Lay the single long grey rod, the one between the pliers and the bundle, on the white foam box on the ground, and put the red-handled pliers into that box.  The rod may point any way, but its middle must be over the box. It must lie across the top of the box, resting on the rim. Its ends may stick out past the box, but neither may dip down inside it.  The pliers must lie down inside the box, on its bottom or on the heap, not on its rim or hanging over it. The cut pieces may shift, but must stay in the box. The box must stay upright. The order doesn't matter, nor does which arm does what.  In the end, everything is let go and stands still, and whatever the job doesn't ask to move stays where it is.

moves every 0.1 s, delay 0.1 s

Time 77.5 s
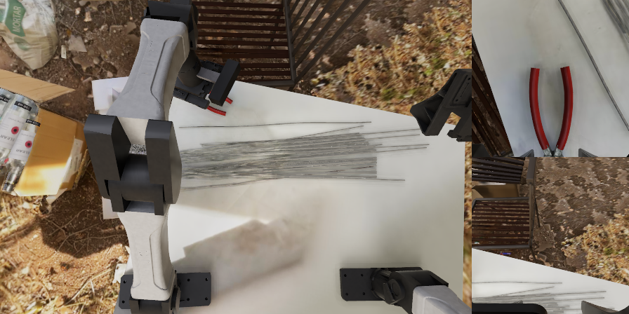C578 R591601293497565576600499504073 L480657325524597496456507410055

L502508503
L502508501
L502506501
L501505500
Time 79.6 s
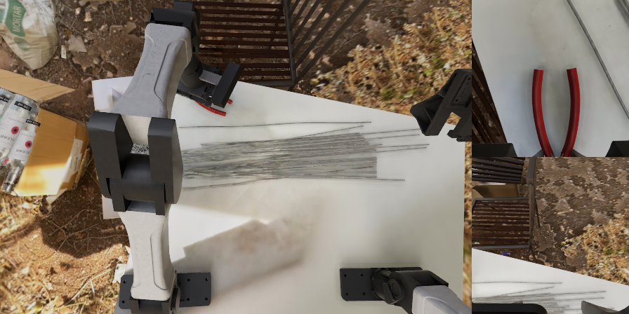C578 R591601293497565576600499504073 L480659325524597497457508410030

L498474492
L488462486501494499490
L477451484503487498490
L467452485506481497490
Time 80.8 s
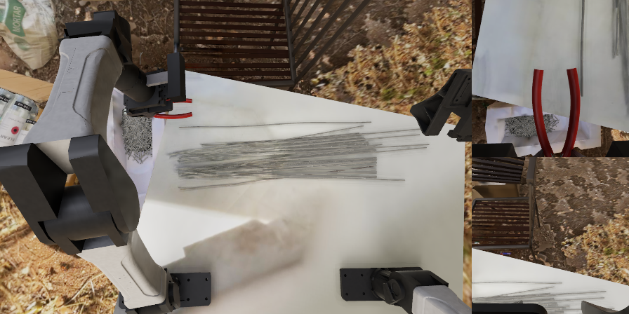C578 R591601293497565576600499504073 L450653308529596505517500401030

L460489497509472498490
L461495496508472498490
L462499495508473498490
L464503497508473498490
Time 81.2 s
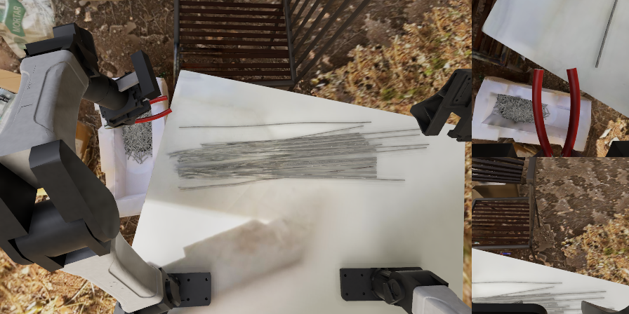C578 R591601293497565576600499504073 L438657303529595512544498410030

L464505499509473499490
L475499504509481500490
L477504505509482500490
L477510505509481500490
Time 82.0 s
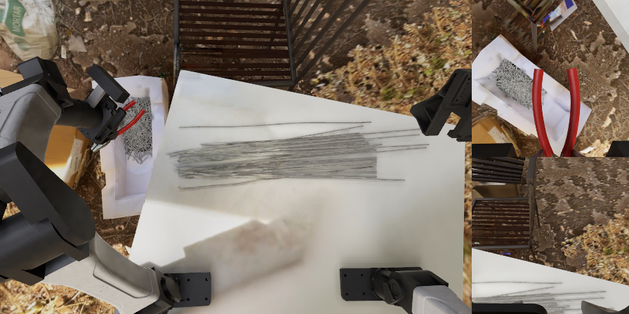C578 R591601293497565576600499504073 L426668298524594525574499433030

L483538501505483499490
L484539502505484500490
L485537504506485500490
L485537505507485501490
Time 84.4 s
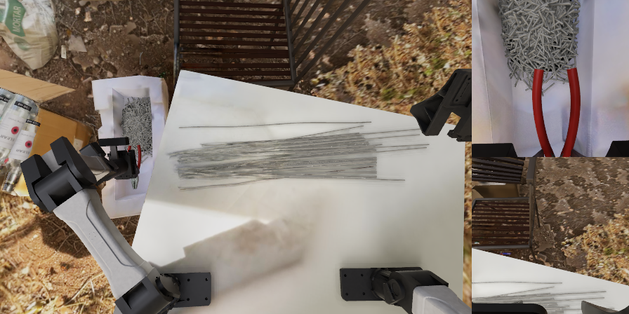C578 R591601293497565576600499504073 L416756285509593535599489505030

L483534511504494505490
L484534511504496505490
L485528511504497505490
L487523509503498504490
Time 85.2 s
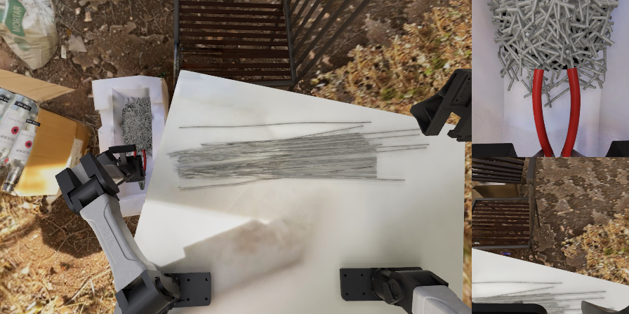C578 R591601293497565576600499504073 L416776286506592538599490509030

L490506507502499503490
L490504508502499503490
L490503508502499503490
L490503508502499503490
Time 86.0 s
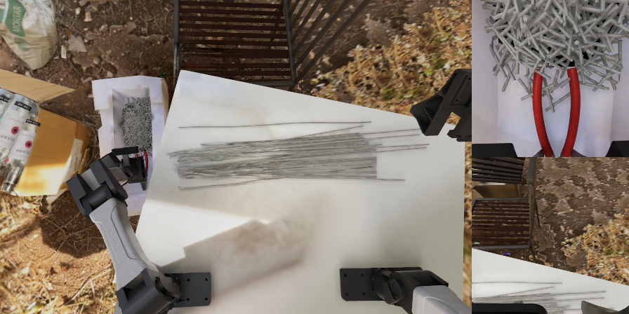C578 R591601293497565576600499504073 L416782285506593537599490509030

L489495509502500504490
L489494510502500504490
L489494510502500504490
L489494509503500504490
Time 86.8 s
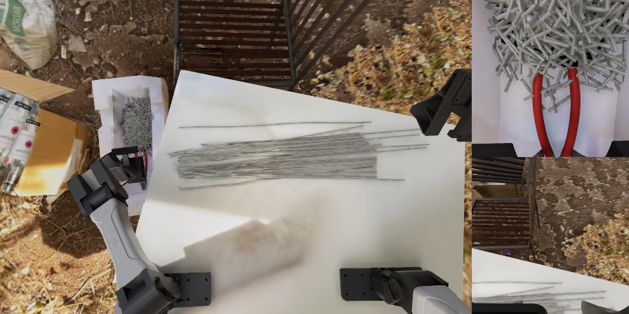C578 R591601293497565576600499504073 L415782286504593538599492510030

L495495506
L496496506
L496496505
L496496505
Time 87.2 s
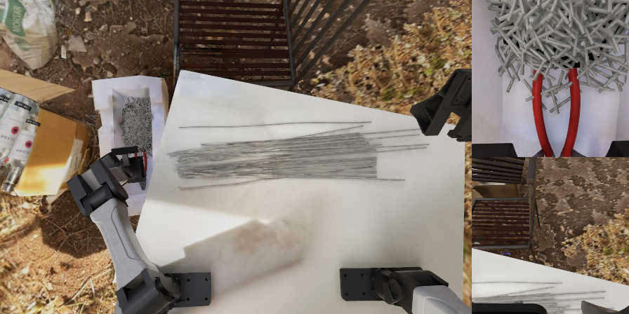C578 R591601293497565576600499504073 L414782286504592538599492510030

L496496505
L497496504
L498497503
hold
L501501499
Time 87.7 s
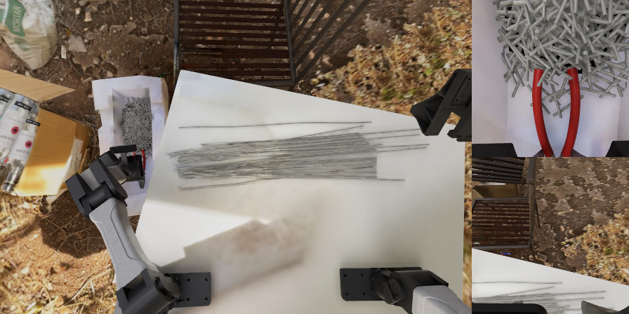C578 R591601293497565576600499504073 L413780288503592539599493510030

L503502497
L503502497
L503502497
L502502497
L502502497
L502502497
L502502497
L502502497500500499521
L502502497500500499521
L503502498500500499520
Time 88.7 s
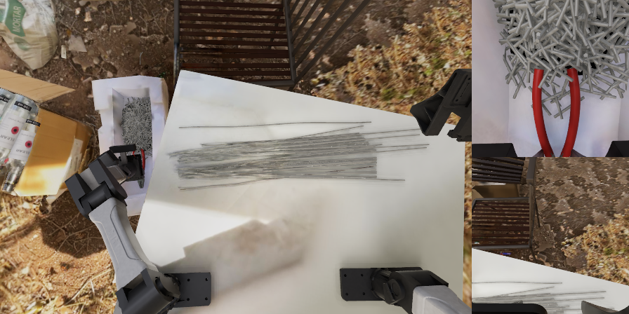C578 R591601293497565576600499504073 L413780288503592539599493510050

L503502498
L503502497
L503502497
L503502498
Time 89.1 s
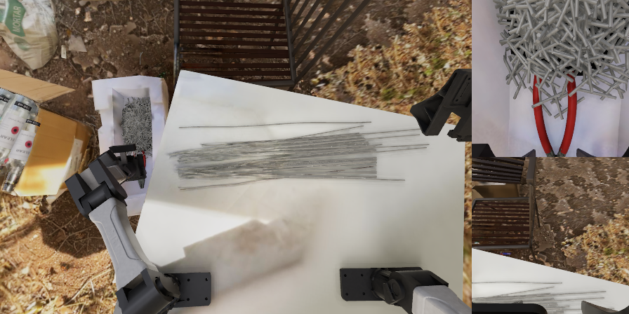C578 R591601293497565576600499504073 L413780288503592539599493509050

L503502497
L502491502
L502480507
L501458512
L495439520
L491425523503500503500
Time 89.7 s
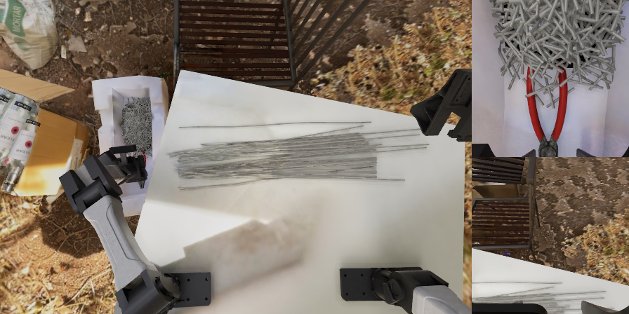C578 R591601293497565576600499504073 L416769286506593535599490510050

L489420524505501505500
L493422517504504505500
L500427508502506504500
L507430502499510504492
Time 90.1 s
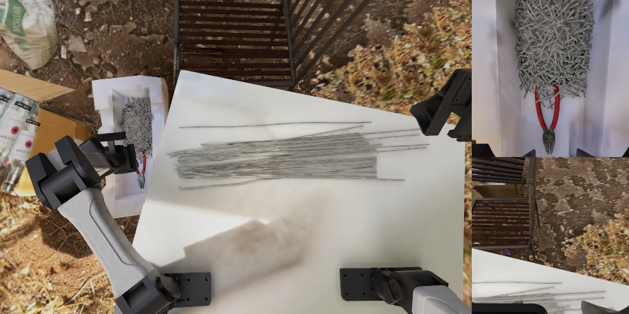C578 R591601293497565576600499504073 L413743292504592539600493506047

L511432498498514503492
L513431497497516503493
L513430495497517503500
L514430493496517502492
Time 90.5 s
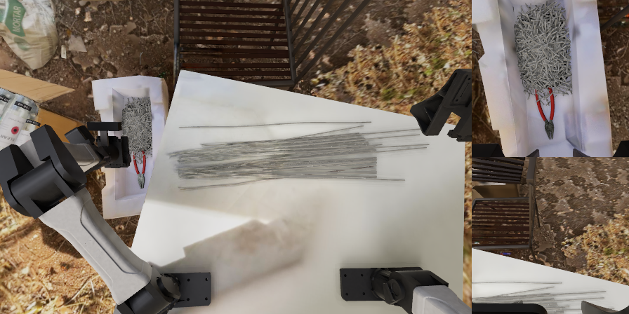C578 R591601293497565576600499504073 L415722293505592539600497494036

L516431491495517502500
L518432489495518501494
L520433486494518500500
L522433485493518500493
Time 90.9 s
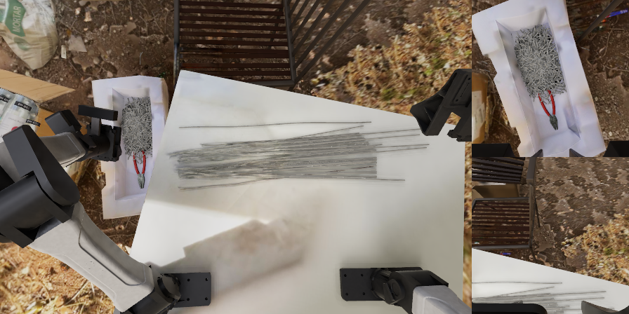C578 R591601293497565576600499504073 L417695294507592539597503476028

L523434483492518500500
L528436482491519500500
L532437482491520500500
L539439484491521500500
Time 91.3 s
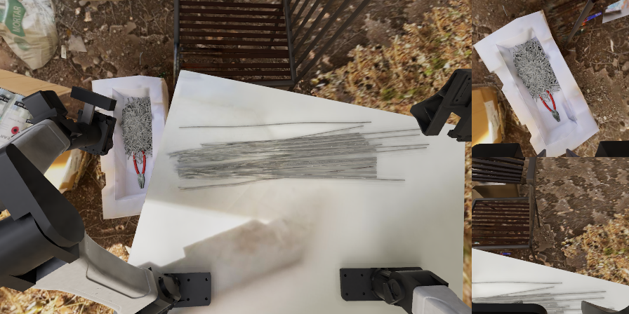C578 R591601293497565576600499504073 L424673293512593535591504458024

L542439489491522501500
L548443493492523502500
L553448494492524503500
L550461491492521503500
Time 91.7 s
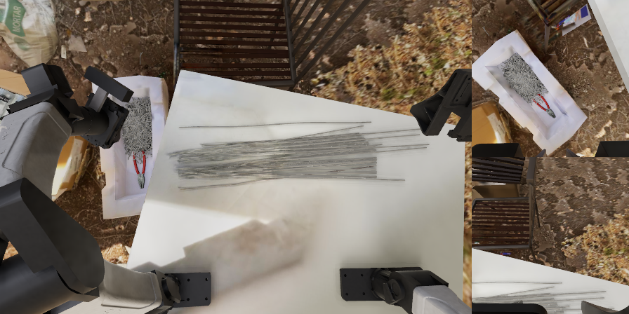C578 R591601293497565576600499504073 L437656295517594530580505440024

L545472490492517504500
L537480490493514504500
L534484493494513504500
L534485497495512505500
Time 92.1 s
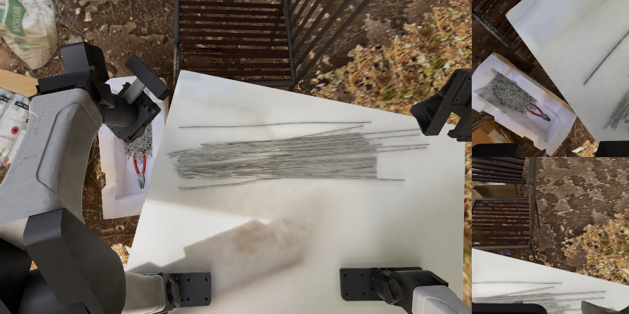C578 R591601293497565576600499504073 L453649294522595522567502425024

L534485501497512505500
L537487503498512505500
L538489503498512505500
L536491503498510505500
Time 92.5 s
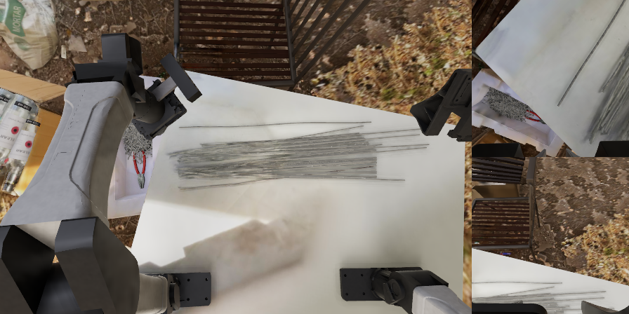C578 R591601293497565576600499504073 L468646296522596517552503415024

L536494503498509505500
L537497503497509505500
L536500503496509505500
L536503504496509505500
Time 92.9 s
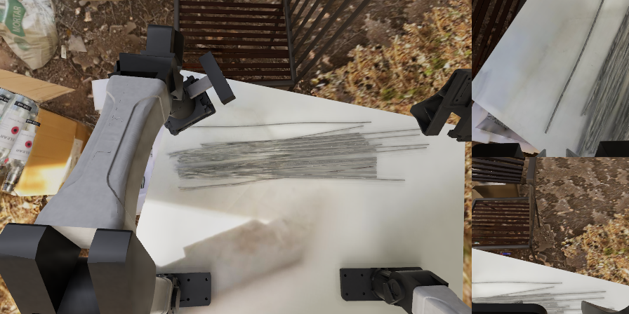C578 R591601293497565576600499504073 L482643298523596515540505409024

L536505503495509505500
L534506502495508505500
L536505502495509506500
L536505502495509506500
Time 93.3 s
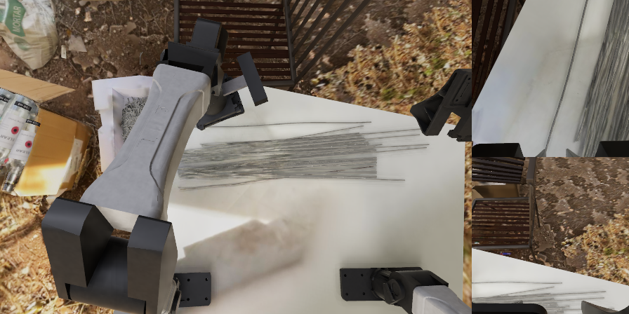C578 R591601293497565576600499504073 L495643301523597511528505404024

L535505502496509506500
L536505502496509506500
L535506502495509506500
L535506502495509506500
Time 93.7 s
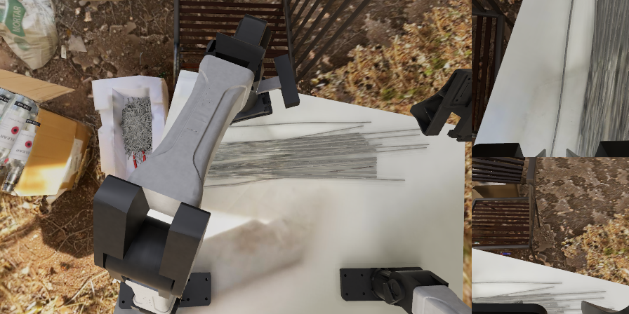C578 R591601293497565576600499504073 L508642303522597509517505402024

L535509501495508506500
L533511498495507507500
L530513498496506507500
L519513496496503506500
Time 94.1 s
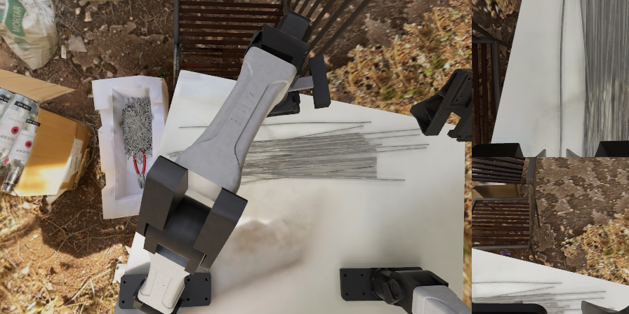C578 R591601293497565576600499504073 L522643305522597506507504400024

L513514496496501506500
L511514496496499505500
L510514499497498505500
L510514499497499505500
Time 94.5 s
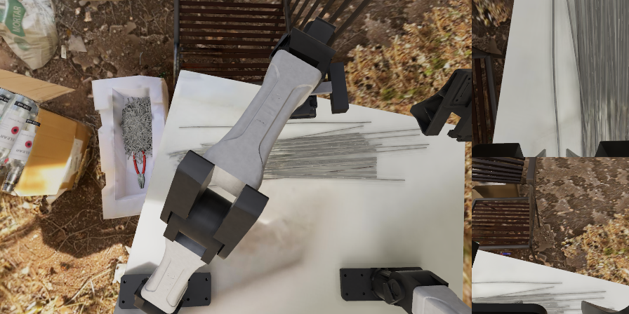C578 R591601293497565576600499504073 L529645305521598504504503400024

L507514498497499505500
L507513497498499505500
L505512496498499505500
L504512498498499505500
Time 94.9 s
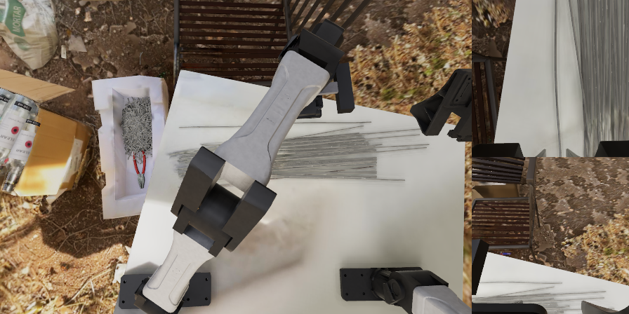C578 R591601293497565576600499504073 L532646304521598503504503400024

L505512499498499504500
L503512499498498504500
L500512498497498504500
L498510498498499505500
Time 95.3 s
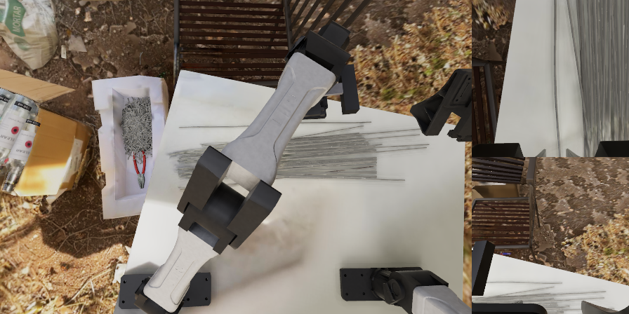C578 R591601293497565576600499504073 L534647304521598503504503400024

L497510498498499505500
L496509498498499505500
L497510498498499504500
L497509498498499504500
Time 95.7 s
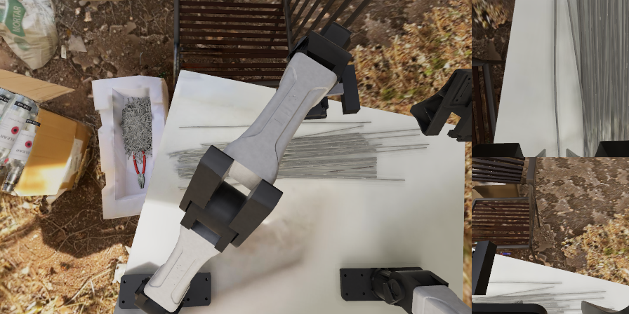C578 R591601293497565576600499504073 L534648304520598503504502400024

L497506498499499503500
L498502499
hold
hold
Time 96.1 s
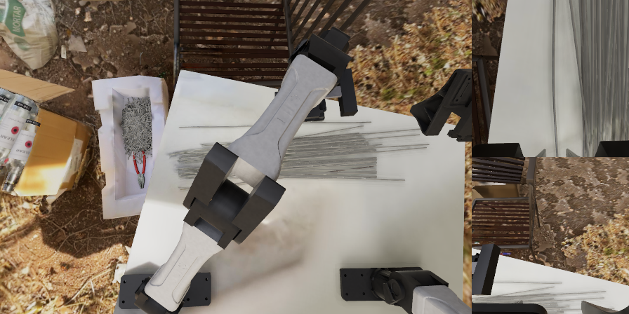C578 R591601293497565576600499504073 L534650304517599502505501400024

hold
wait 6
L502507501
L503514501
L504519501
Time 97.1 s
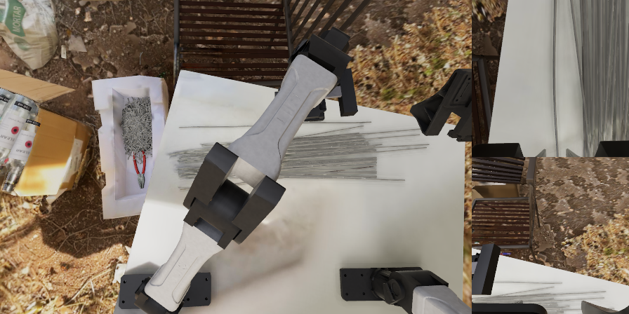C578 R591601293497565576600499504073 L534651304517599502505501400024

L504519500
L505517501500499500500
L504517501
L503517501
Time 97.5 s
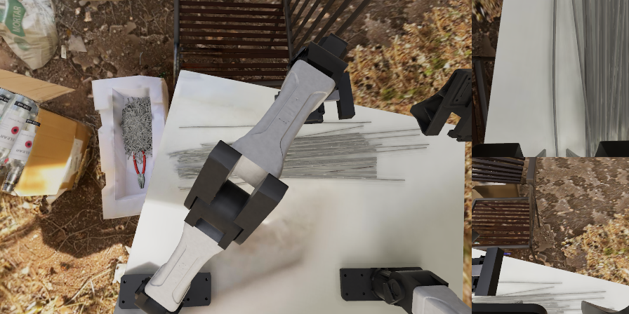C578 R591601293497565576600499504073 L535653304517598503505502400024

L501517500
L501519499
L501520498
L500521497497500501500
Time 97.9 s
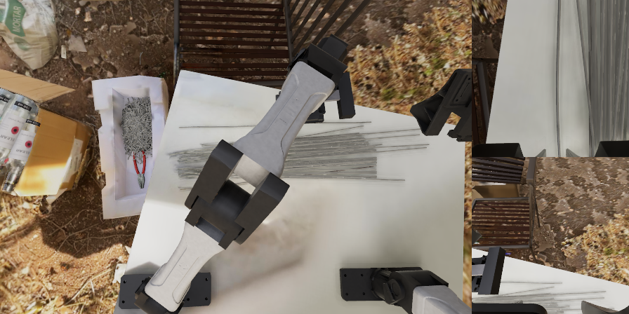C578 R591601293497565576600499504073 L536655305518598504506503400024

L500518497497500501500
L499515498497500501500
L499513498
L499512498
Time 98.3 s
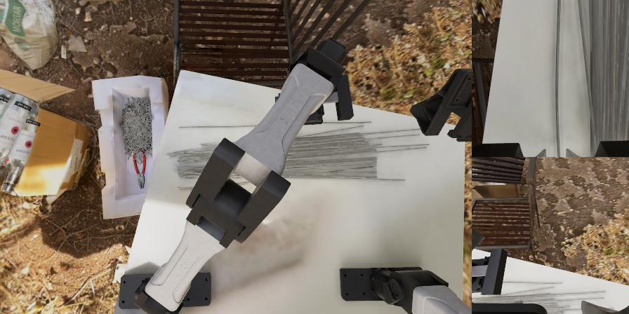C578 R591601293497565576600499504073 L536657305518598503506502400024

L499511498
L499511498
L499510498
L499507498
L500503499
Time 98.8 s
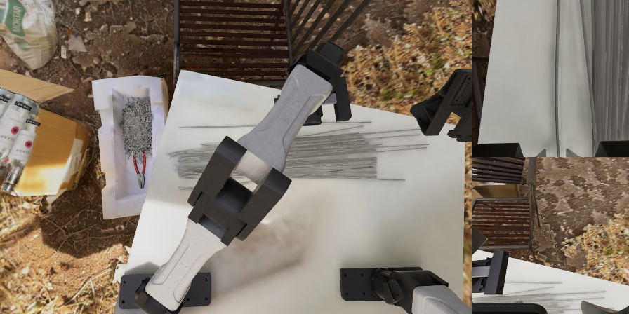C578 R591601293497565576600499504073 L535660304516599501506500400024

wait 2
L500502500500501500500
L500503501500502500500
L500503501
L501503501
L501503501
L501503501
L501503501
L501503501
L501503501
L501503501
L501503501
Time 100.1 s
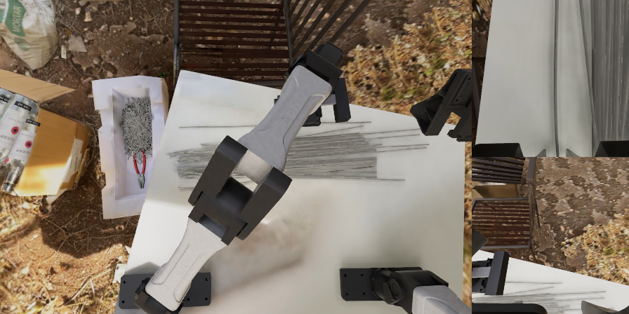C578 R591601293497565576600499504073 L535660304516599501505501400024

L501503501
L501503501
L501503501
L501503501
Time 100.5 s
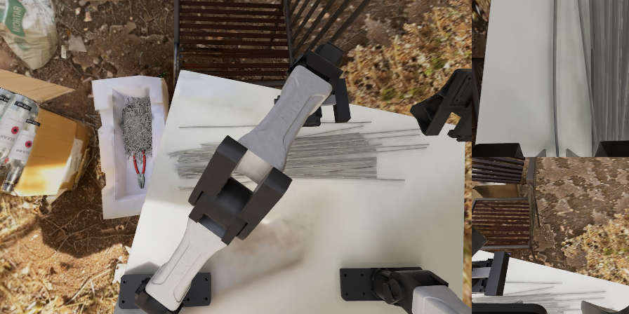C578 R591601293497565576600499504073 L535660304516599501504500400024

L501503501500501500475
L501503501500501500475
L500503500500500500487
L500503499
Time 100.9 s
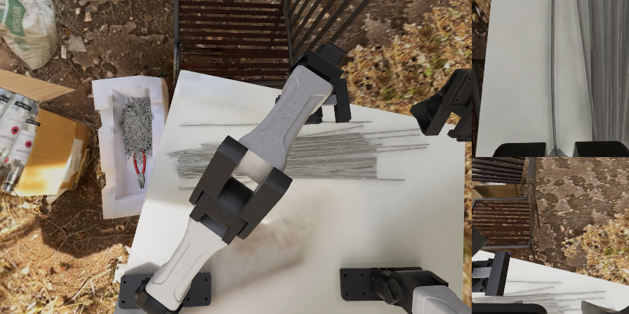C578 R591601293497565576600499504073 L536660304516599501503501400002

L500503499
L500503499
L496489497
L493476494
L477464490500497500498
L461452485500495500498
L449453484500493500498
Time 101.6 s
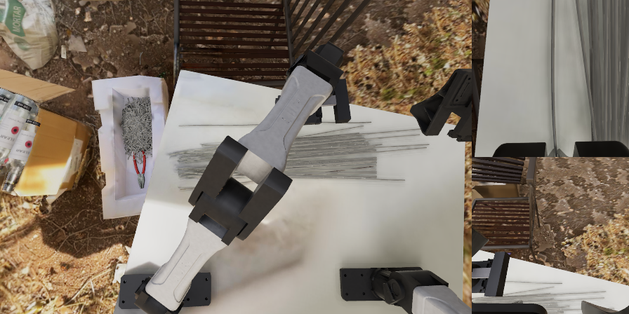C578 R591601293497565576600499504073 L533659302515599499503498400002

L445454492503492499497
L448459498506492498497
L453465500507493497497
L456469500507494497497
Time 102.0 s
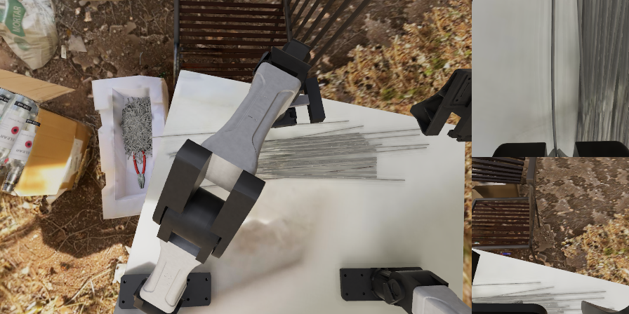C578 R591601293497565576600499504073 L515655298514599497512496401002

L458470501508494497497
L457469502508494497497
L456468502508494497497
L457469502508494497497
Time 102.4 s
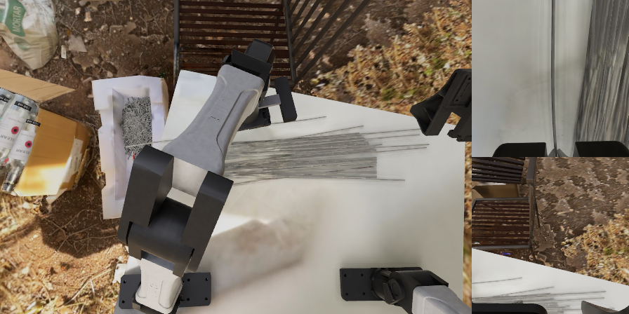C578 R591601293497565576600499504073 L499655298514599499520497402002

L456470501508494497497
L456471499508495498497
L457472498508495498497
L457472498507495498497
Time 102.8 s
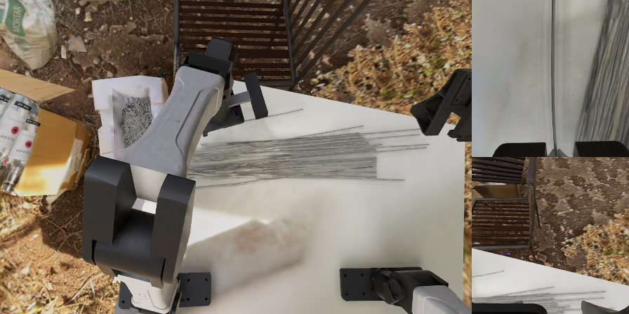C578 R591601293497565576600499504073 L484655297514599502526498404002

L457472499507495498497
L457473499507495498497
L456474497507495499497
L456474496507495499497
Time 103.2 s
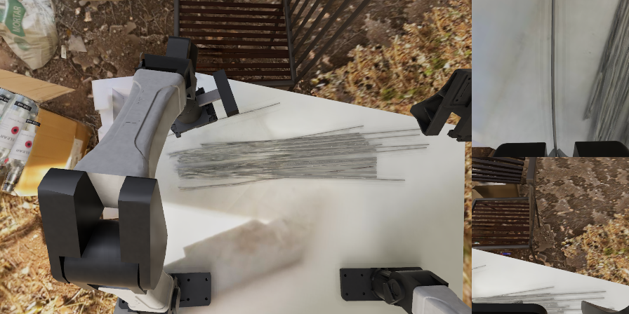C578 R591601293497565576600499504073 L470655296515599504533499406002

L457474496507495499497
L457473497507495500497
L457473497507495500497
L458474496507495500497
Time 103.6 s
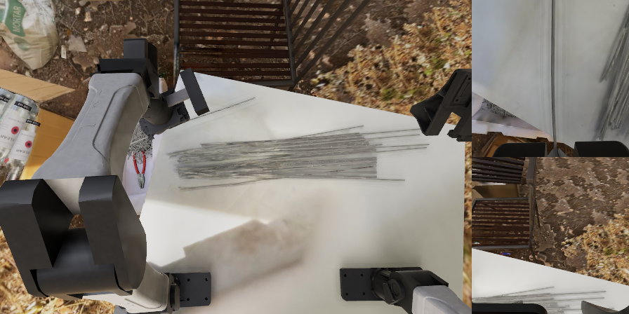C578 R591601293497565576600499504073 L456655296515599506539500408002

L457474496507495500497
L456474496506495500497
L457474497506495500497
L456474498506495501497
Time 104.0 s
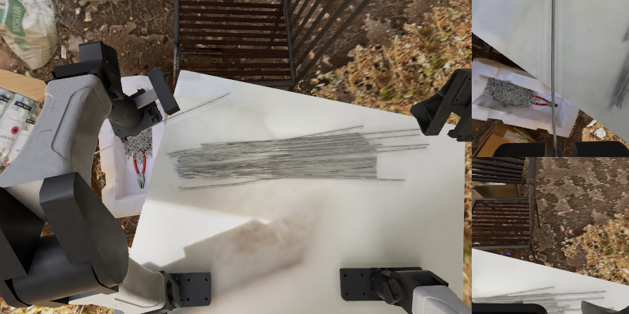C578 R591601293497565576600499504073 L441654294515598510546502411002

L456476499506495501497
L457479498504496501497
L457484497503495500497
L458486496503495500497
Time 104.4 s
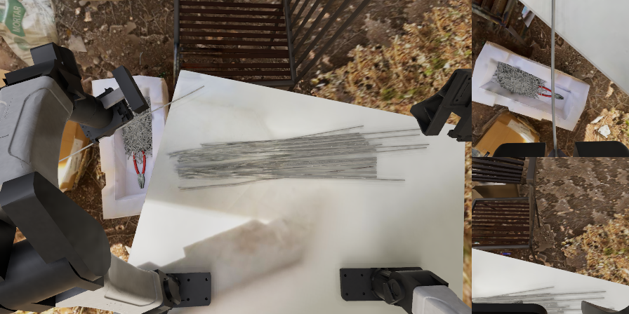C578 R591601293497565576600499504073 L427654294514598513551504414002

L459487496503495500497
L461493497504495500497
L463499500504495500497
L466503502504495500497
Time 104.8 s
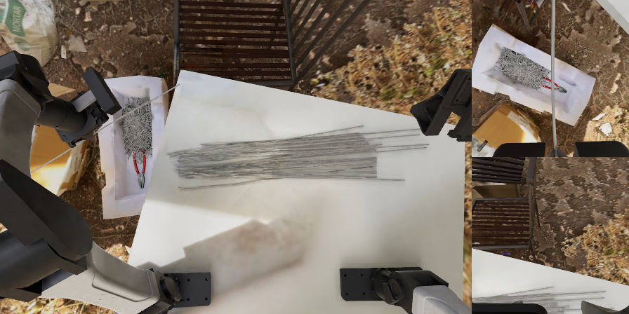C578 R591601293497565576600499504073 L416658292515598514556503417002

L471510505505495500497
L476513509506495500497
L479515511507496501497
L485518512507496501497
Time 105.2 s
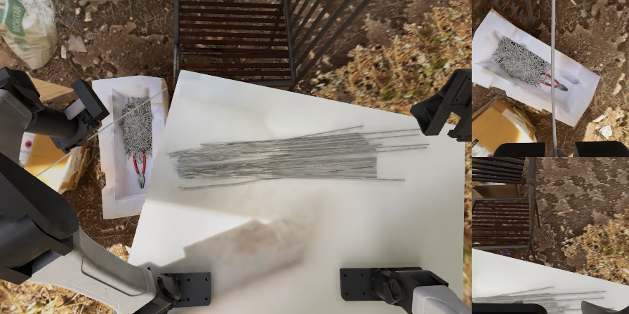C578 R591601293497565576600499504073 L408671292517597515560502420002

L490521512507497501497
L494523511507497501497
L497526509506496500497
L498527509505496500497
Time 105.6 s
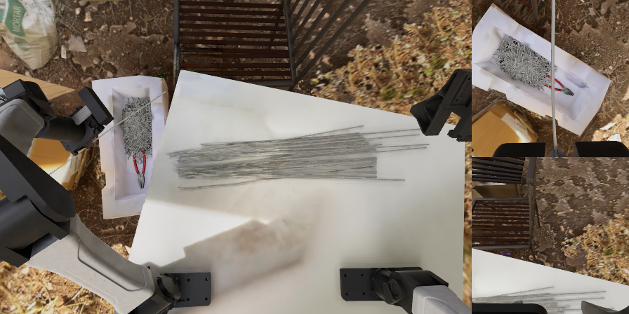C578 R591601293497565576600499504073 L408683293517597518560504420002

L497525511505496500497
L497525513506495500497
L498525514506495500497
L499525514506495500497
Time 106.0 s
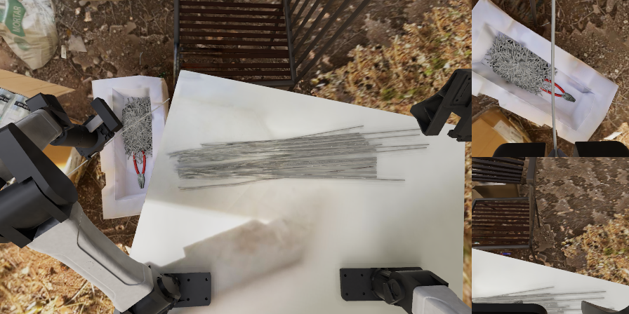C578 R591601293497565576600499504073 L409698294518596519562504422002

L499525514505496500497
L499525514505496500497
L498524516505496500497
L497523519506496500497
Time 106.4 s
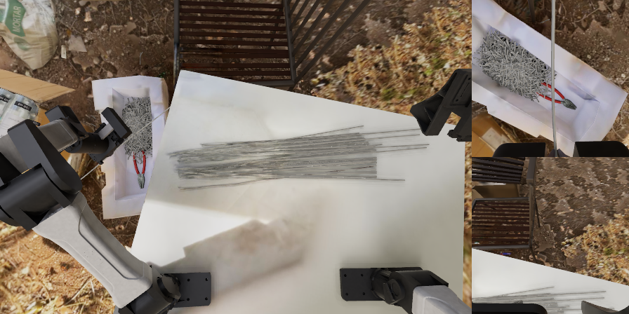C578 R591601293497565576600499504073 L411715292521596519564502423002

L494521524507496501497
L492519527508496501497
L492519528508495501497
L492520527507495501497
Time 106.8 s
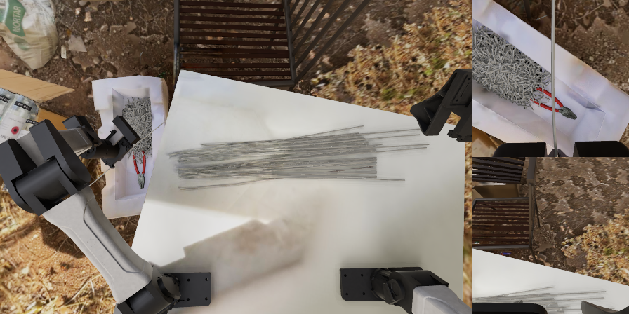C578 R591601293497565576600499504073 L412729294521595522566503425002

L493521526507496500497
L493522524506496500497
L493522523506496500497
L493518523505496500497
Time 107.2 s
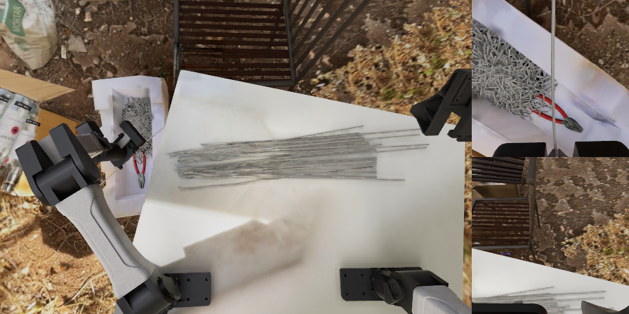C578 R591601293497565576600499504073 L413742295522595524567504426002

L492514523505497501497
L491509523505497501497
L490504523505497501497
L489500522504497501497
